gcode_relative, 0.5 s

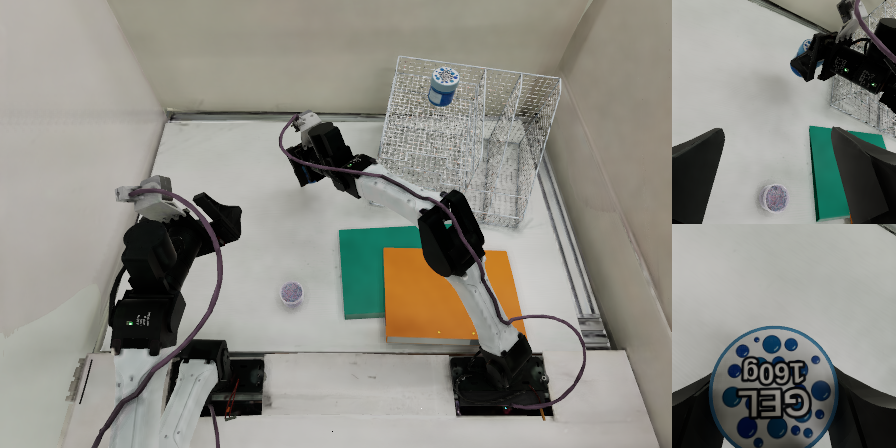R 502 119 112, 69 51 -51, 60 -80 0, 65. L 232 269 299, 96 -12 -25, 2 -88 48, 88. Camera -170 42 953, 51 0 -86, -1 -100 -1

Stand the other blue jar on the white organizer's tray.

T1 G91 G1 X2.7 Y-9.9 Z38.0 A1.6 B-1.9 C-1.7 S46.4
